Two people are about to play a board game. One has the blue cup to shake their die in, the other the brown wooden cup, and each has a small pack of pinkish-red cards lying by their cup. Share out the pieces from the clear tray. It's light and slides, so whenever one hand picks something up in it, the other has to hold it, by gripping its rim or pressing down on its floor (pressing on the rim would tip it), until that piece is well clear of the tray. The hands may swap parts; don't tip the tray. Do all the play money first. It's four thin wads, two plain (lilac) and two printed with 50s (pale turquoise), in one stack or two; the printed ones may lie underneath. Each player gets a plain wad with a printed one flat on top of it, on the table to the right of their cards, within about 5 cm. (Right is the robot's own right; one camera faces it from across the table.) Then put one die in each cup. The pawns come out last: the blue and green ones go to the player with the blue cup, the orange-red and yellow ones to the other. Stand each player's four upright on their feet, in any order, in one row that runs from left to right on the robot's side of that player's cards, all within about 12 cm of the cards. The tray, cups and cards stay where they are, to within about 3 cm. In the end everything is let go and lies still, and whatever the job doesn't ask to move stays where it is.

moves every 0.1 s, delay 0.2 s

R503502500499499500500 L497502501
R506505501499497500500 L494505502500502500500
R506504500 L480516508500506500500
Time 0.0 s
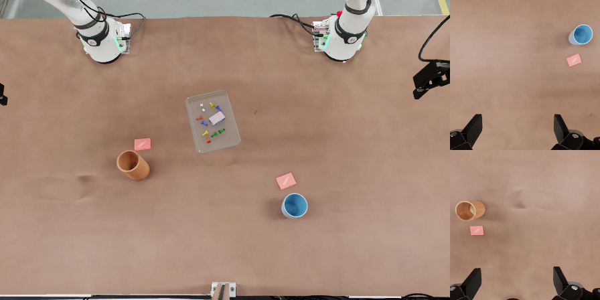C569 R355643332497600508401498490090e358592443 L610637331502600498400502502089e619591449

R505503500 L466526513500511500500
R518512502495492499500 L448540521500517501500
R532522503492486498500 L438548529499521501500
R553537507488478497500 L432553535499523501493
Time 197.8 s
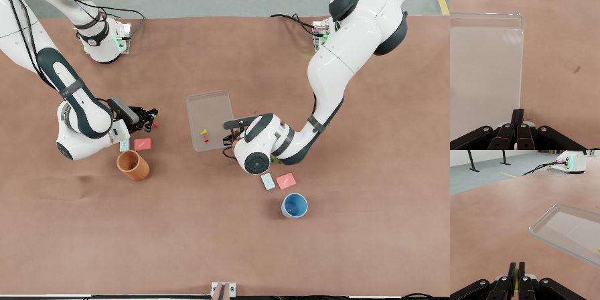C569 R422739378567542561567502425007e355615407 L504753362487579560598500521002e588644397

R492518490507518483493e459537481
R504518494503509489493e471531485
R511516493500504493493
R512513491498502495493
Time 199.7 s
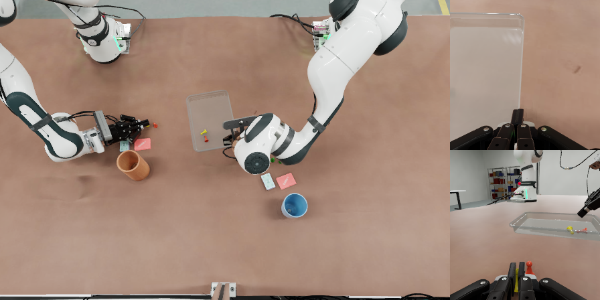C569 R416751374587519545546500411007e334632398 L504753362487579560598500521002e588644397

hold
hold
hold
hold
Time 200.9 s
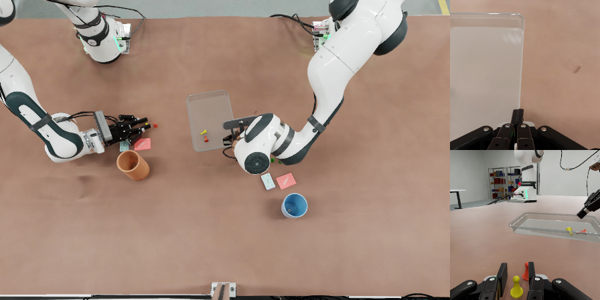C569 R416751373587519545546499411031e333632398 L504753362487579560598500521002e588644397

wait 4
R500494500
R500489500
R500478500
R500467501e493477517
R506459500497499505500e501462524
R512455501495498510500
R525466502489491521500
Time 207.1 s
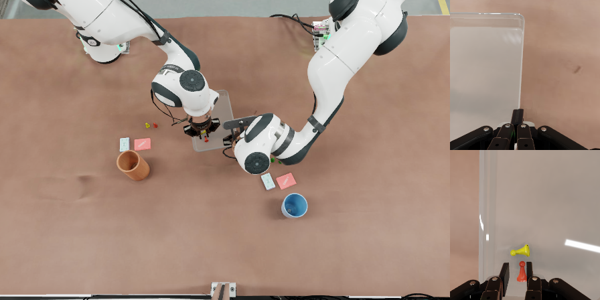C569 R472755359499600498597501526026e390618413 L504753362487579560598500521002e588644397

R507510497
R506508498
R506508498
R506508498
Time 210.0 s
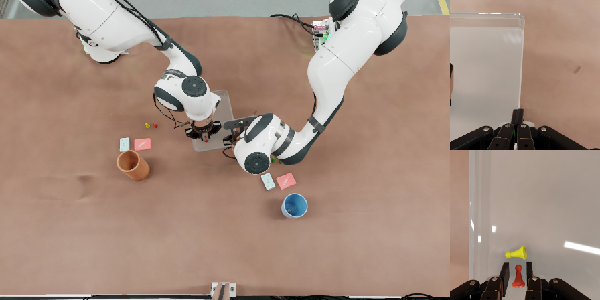C569 R473758359500600500596500526025e391621411 L504753362487579560598500521002e588644397

R500501501501500500489
R500501502501501500489
R499501502501501500489
R499501502
R499501502
R499501502
R499501502
R499495502
R499489502
R499477502
R498464502
R489453505506507501490
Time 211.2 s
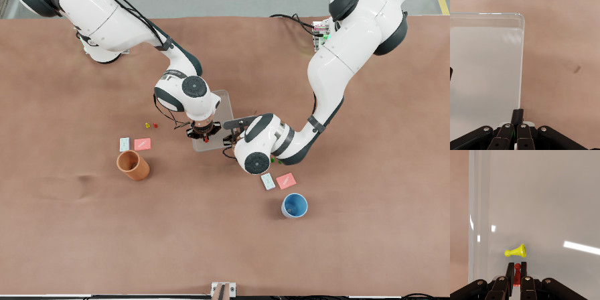C569 R474757358500600499596500527012e391620411 L504753362487579560598500521002e588644397

R479445508511512502490
R461450513521523503490
R447457516528531502490
R437472518534538498490
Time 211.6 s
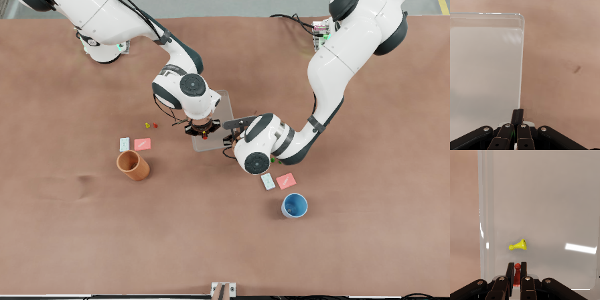C569 R470746359498600509599500515012e387617412 L504753362487579560598500521002e588644397

R433483518537542495490
R432491520539545490490
R432494523538546486490
R435495525536546480490
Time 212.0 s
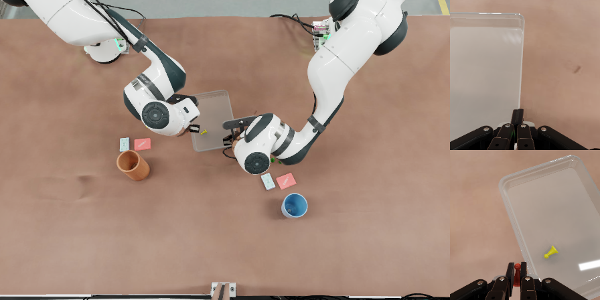C569 R454740362509592539598500478012e376614411 L504753362487579560598500521002e588644397

R436494525534546477490
R437493526530543473490
R438492525528541470490
R444498524524532470490e422520499
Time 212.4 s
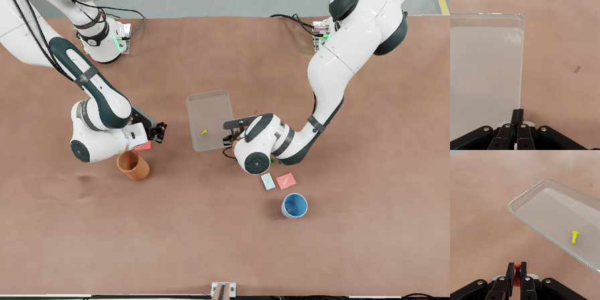C569 R429740366554563556572499431012e354614407 L504753362487579560598500521002e588644397

R448505521521524470490e421537492
R465514515516515475490
R481519508512509479490
R497522503507504486490
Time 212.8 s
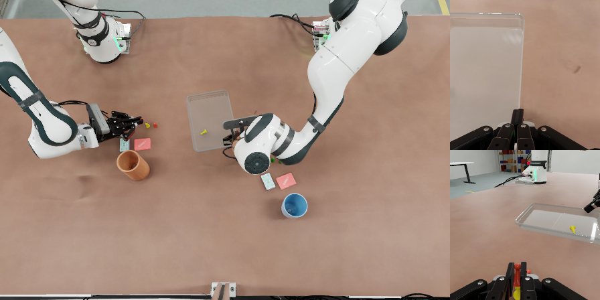C569 R411741372580536548551500414012e336619407 L504753362487579560598500521002e588644397

R505522499503501492490
R507517499501499496490e484528492
R504513500e485521497
R502509500
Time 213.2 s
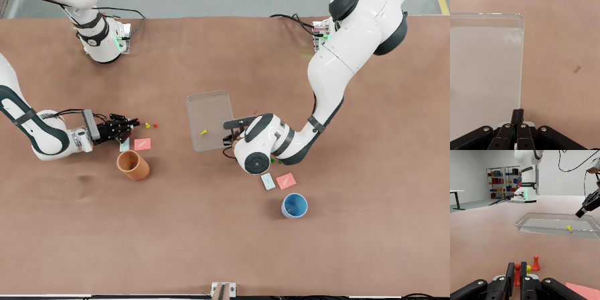C569 R407749373588519544544500410012e324632402 L504753362487579560598500521002e588644397

R501505499
hold
Re489502505
R500498501e490500505
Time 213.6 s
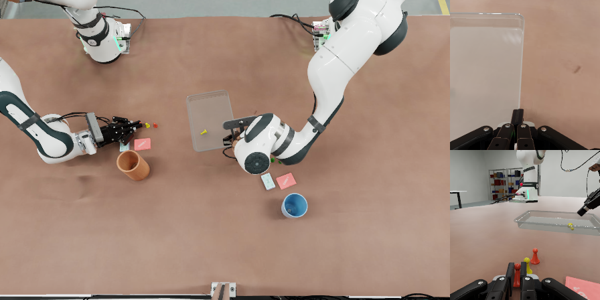C569 R408753373588518545546499411012e321637400 L504753362487579560598500521002e588644397

R500497502
R500497502
R500497502
R500497503
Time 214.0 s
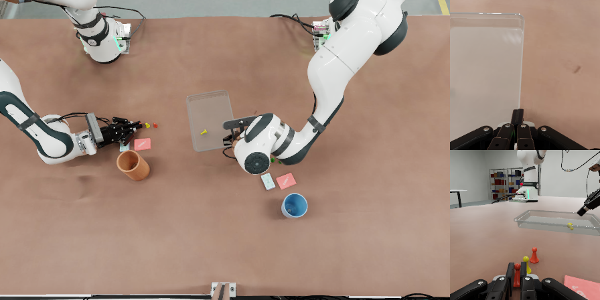C569 R408753373588518545546498411012e320638401 L504753362487579560598500520002e588644397

R501497503
R501498503
R501498503
R500498503
R500498503
R500498503
R500498503
R500498503
R501497502
R501498503
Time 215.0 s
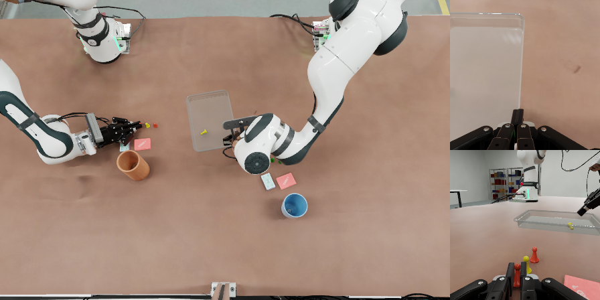C569 R408753373587518545546498411012e320638401 L504753362487579560598500520002e588644397

R501499503
R501500504
R501500504
R501500504
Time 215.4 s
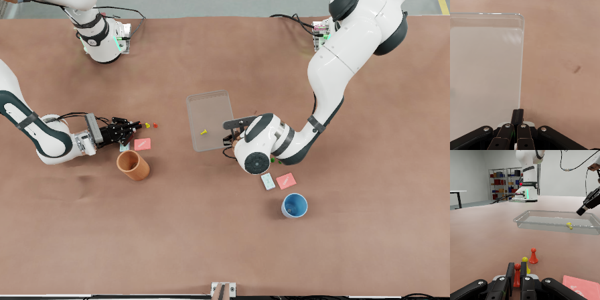C569 R408753372587518545546499411012e319638401 L504753362487579560598500520002e588644397

R501500504
R500499504
R500499503
R499499502
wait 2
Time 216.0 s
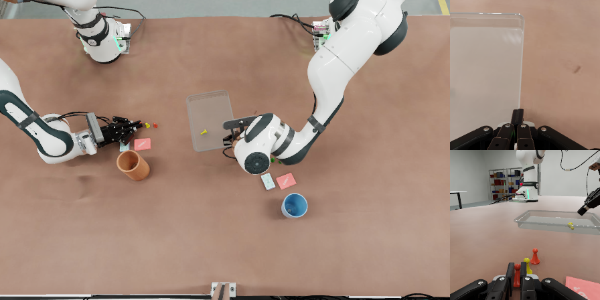C569 R408753373587518545546500411012e319638401 L504753362487579560598500520002e588644397

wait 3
R500499500500500501519
R500499500500500501519
R499499500500500501519
R499499500500500501510
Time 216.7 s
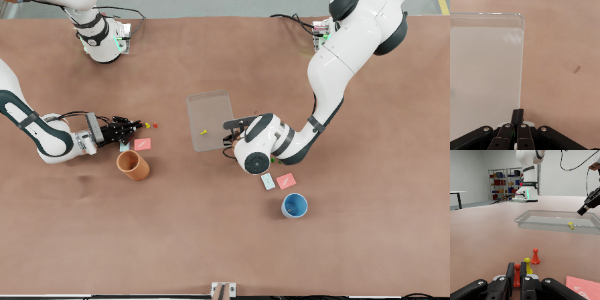C569 R408753373587518545546500411016e319638401 L504753362487579560598500520002e588644397

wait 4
R499498501
hold
hold
R500494500
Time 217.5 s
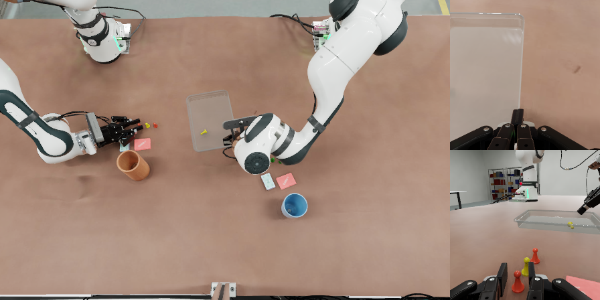C569 R408753373587519545546500411030e319638402 L504753362487579560598500520002e588644397

R500488500
R500477500499500500500
R501467500e495478516
R505461499496500506500e503461523
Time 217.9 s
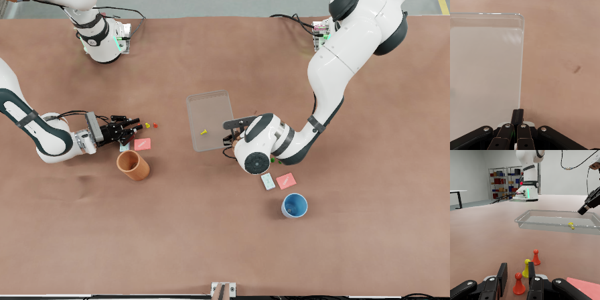C569 R408751373587520545546500411030e319635403 L504753362487579560598500520002e588644397

R508460499493500511500
R514471499487500524500
R521481501482499535500
R527489501478500544500
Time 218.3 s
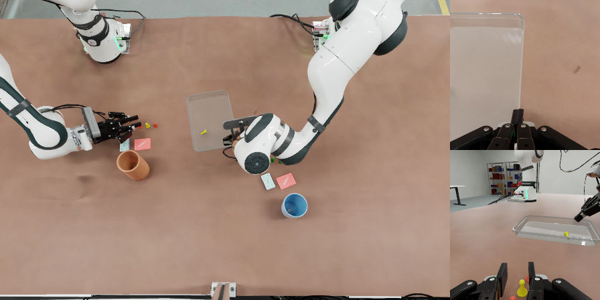C569 R410741371586529543545499411030e323624409 L504753362487579560598500520002e588644397

R530492501476500548500
R529494500474501551500
R528493498474502551500
R523493496478508546500
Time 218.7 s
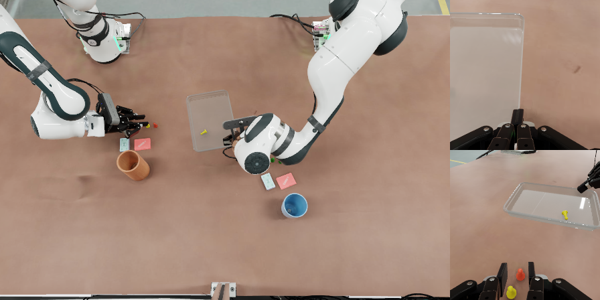C569 R419741370562571532546500411030e342605421 L504753362487579560598500520002e588644397

R519491494483512534500
R514493492488515526500
R510495489490517521500
R512498487494524518500
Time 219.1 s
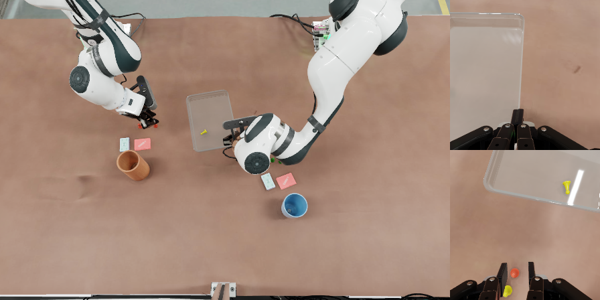C569 R427739372526596511537500407030e363595435 L504753362487579560598500520002e588644397

R517498488496527513500
R523497489498532512500
R523496488499532510500
R529497487502544507495
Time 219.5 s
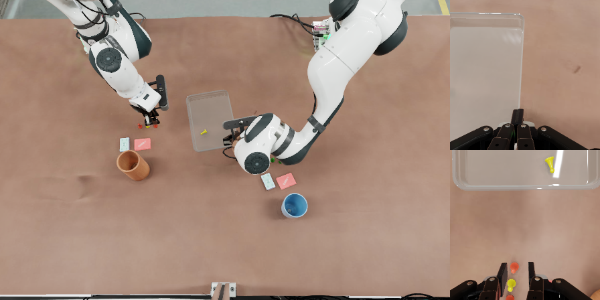C569 R428740370509600499511498401030e368594438 L504753362488579560598500520002e588644397

R533499487503552504495
R528503487504542502495
R531505487504547500500
R533507486504554499500
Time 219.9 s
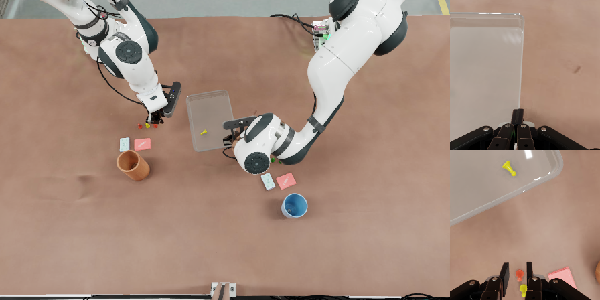C569 R434737370502600496471497404025e371595438 L504753362488579560598500520002e588644397

R537507486504563499500
R540506486504567499500
R541506487504568499500
R541506486504568499500
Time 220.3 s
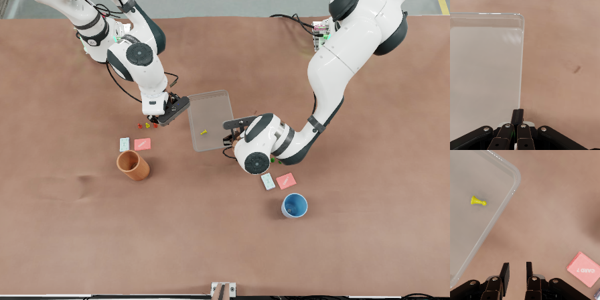C569 R442737368503600496423499436025e374597435 L504753362488579560598500520002e588644397

R540506487504569499500
R540506487504569499500
R541508488504569498500
R542510489505569498500
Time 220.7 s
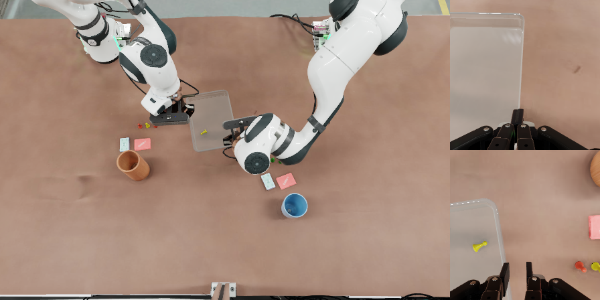C569 R453736366502600495401503512025e380600432 L504753362488579560598500520002e588644397

R539516490505564498500
R536522490505558498500
R528527491504542499500
R521531492504529500500
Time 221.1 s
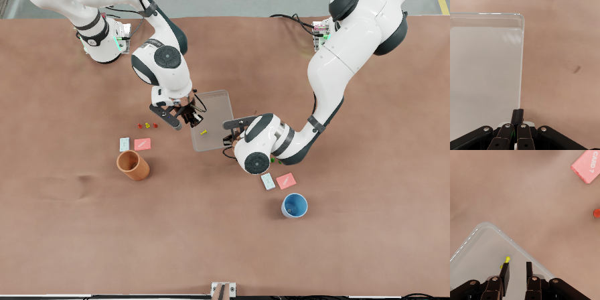C569 R462737364503600494431506572025e386603430 L504753362488579560598500520002e588644397

R515529493503516500500
R512526492503509499500
R510521493502504499500
R510516493502503500500
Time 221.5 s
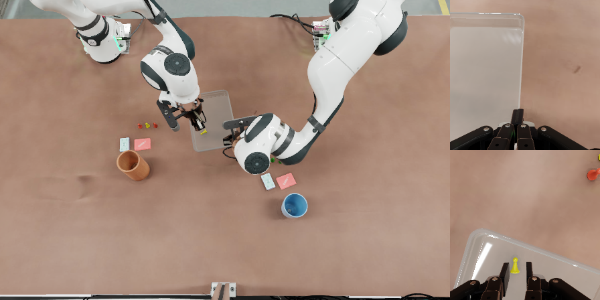C569 R465743364502600495449505586025e390606427 L504753362488579560598500520002e588644397

R510512494
R510509495
R510509495
R509509495
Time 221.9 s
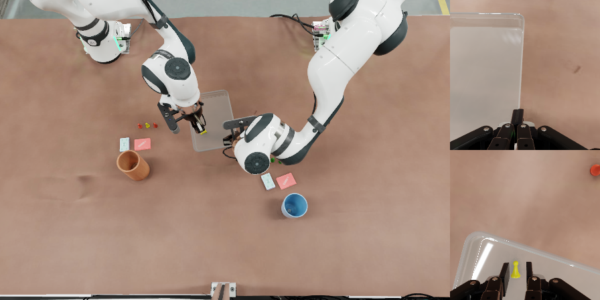C569 R465746364502600496451505587025e391607426 L504753362488579560598500520002e588644397

R509509495
R509509495
R509509495
R508508496
R506506497
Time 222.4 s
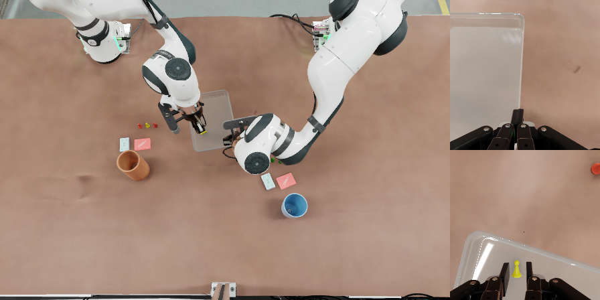C569 R466746363502600496452505587025e392608426 L504753362488579560598500520002e588644397

R502503498
hold
R498498500
R498497501
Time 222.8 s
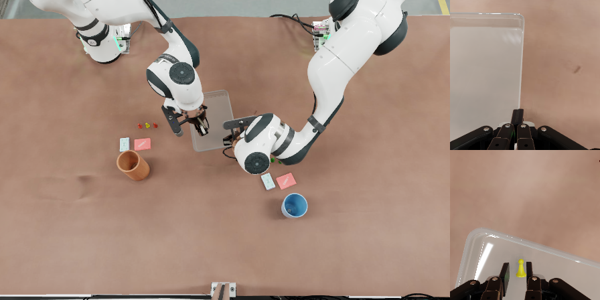C569 R468749362502600496452504588025e394610424 L504753362488579560598500520002e588644397

R498497501
R499497501
R499498501
R499498501
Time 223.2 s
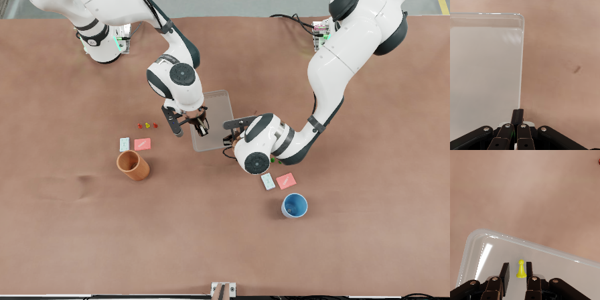C569 R468748362502600497453503588025e394610424 L504753362488579560598500520002e588644397

R499498501
R498498501
R498498501
R498498501
R498498501
R498498501
R498498501
R498498501
R498504501
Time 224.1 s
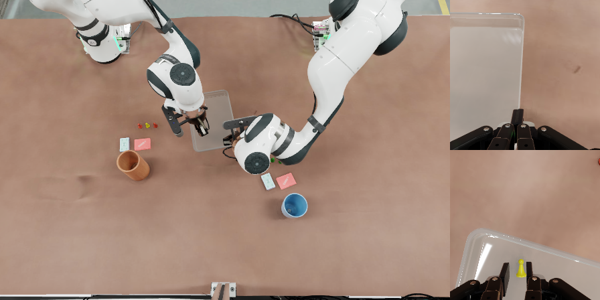C569 R468748362502600497452503588025e394610424 L504753362488579560598500520002e588644397

R499510501
R499517501501500501500
R499524501
R500528501502500501500
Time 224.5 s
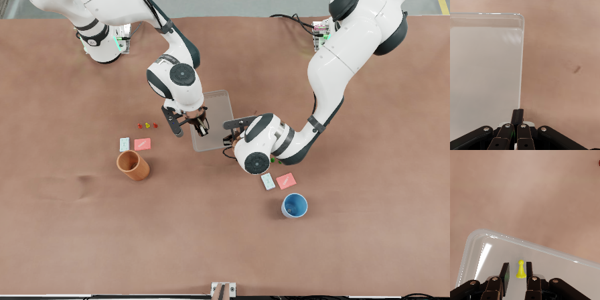C569 R468749362501600497452503588025e394610424 L504753362488579560598500520002e588644397

R502528499
R505523497
R507519495
R508513495
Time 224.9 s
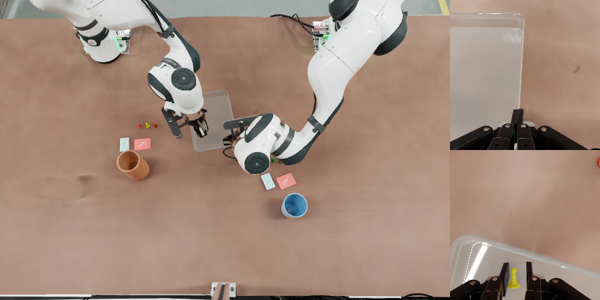C569 R465755364499600500452499588025e396612423 L504753362488579560598500520002e588644397

R508510495
R508508495
R507508495
R507508495
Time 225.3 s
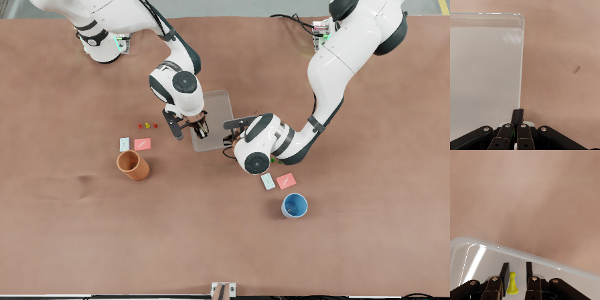C569 R466756364499600500452499588025e396614422 L504753362488579560598500520002e588644397

R506508496
R505507496
R505506496
R504505496
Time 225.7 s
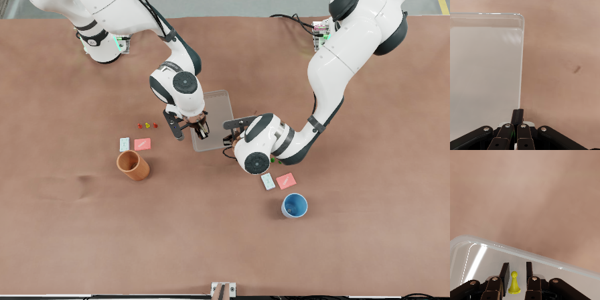C569 R466757363499600500452500588025e397614421 L504753362488579560598500520002e588644397

R503505497
R503504498
R503503498
R503503499
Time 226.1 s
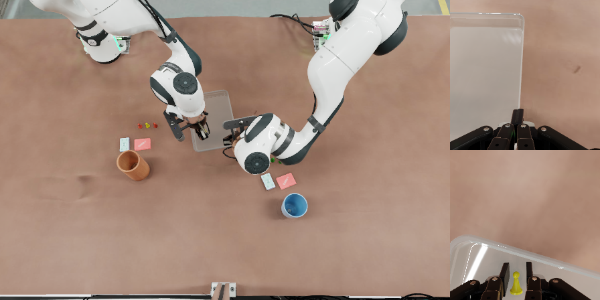C569 R467757363500600500452500588025e397615421 L504753362488579560598500520002e588644397

R502503499
R501503499
R501502499
R501502499
R501502499
R501502499
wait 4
R500501500501500500475
R500501500501500500475
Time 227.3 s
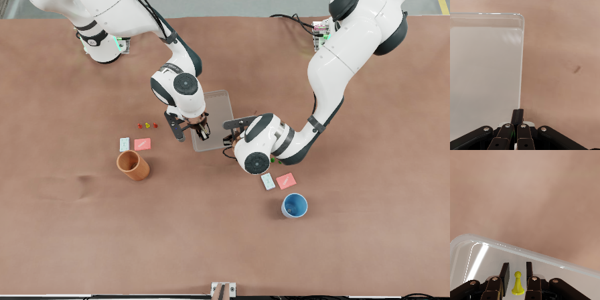C569 R468758363500600499452501588025e397615421 L504753362488579560598500520002e588644397

R500501500501500500476
R499501501501500500491
R499501501501500501493
R499501501501500501493
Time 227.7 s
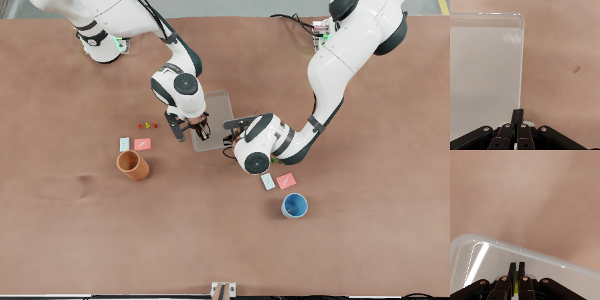C569 R468758362501600499452501588007e397615421 L504753362488579560598500520002e588644397

R499501501501500501493
R499501501
R498501502
R498501502
R498501502
R498495502
R498489502
R498475502
R498461502501498500493
R492446504501489500493
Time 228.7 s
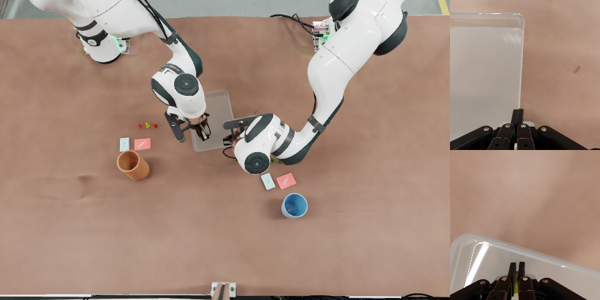C569 R468757362500600499452501588007e397615421 L504753362488579560598500520002e588644397

R486435506500479500493
R475433509500463500493
R465437512501451500493
R456452515501441500493
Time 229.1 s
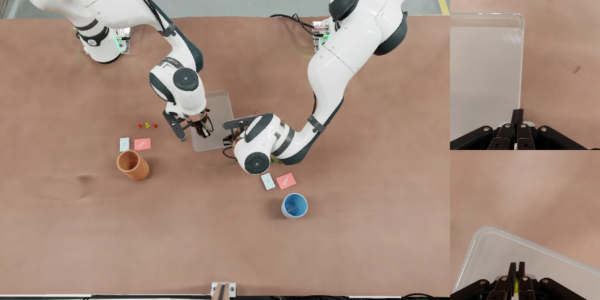C569 R468744360500600499436501577007e393610424 L504753362488579560598500520002e588644397

R452465516500436500493
R452480517500434500493
R453490518500433501493
R455495517499432501493
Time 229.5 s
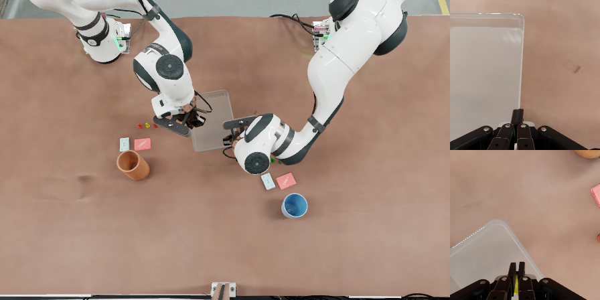C569 R460733361501600500405501530007e385603428 L504753362488579560598500520002e588644397

R456496515498432500493
R457496513498432500493
R456496512497432500493
R455495512497431500493
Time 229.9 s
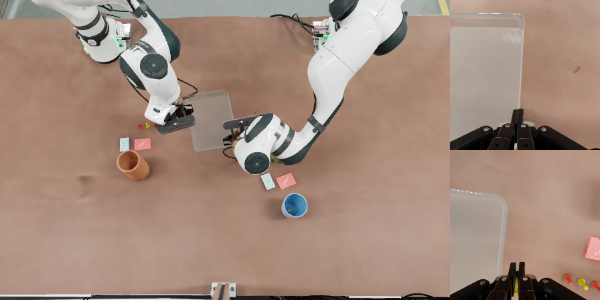C569 R449734363501600503409502460007e379600430 L504753362488579560598500520002e588644397

R455495512496431500493
R454495512496431500493
R454495512496431500493
R458495512496438498493
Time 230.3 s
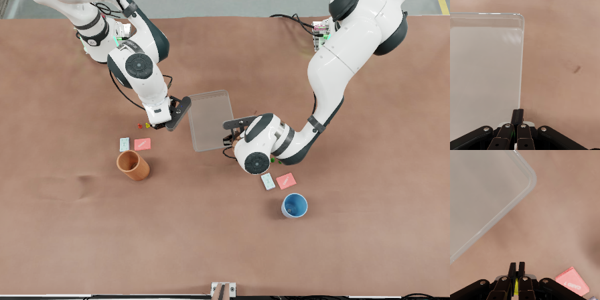C569 R439735365501600504458504409007e375598433 L504753362488579560598500520002e588644397

R465494511497451497493
R467494511497455495493
R472494510497465496493
R472495511501469492493
